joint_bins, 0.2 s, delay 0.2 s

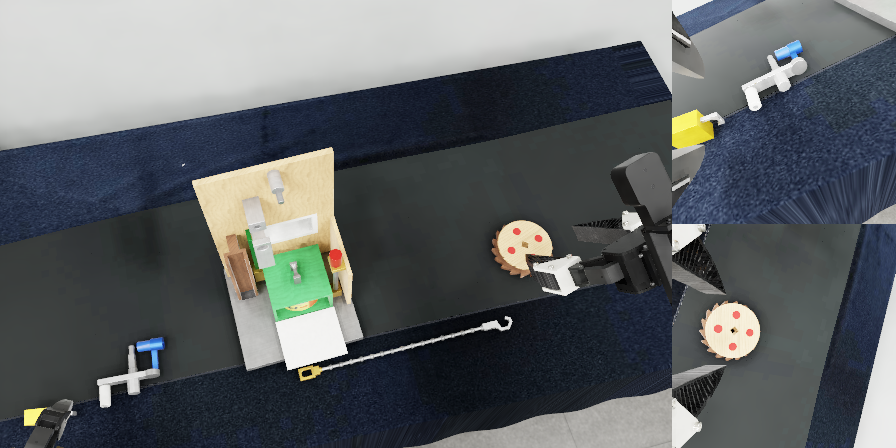R joints -11 -65 33 -94 -63 37 -2, 486 -381 85, 50 15 -85, 29 -96 0, 83. L joints 1 59 -45 -92 -51 13 -13, 388 346 63, 63 -10 -77, -67 43 -60, 61. Camera 151 24 1007, 43 -10 -90, -22 -97 0

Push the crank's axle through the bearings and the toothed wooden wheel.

126 127 130 130 132 126 135 255 145 107 157 120 165 143 132 186
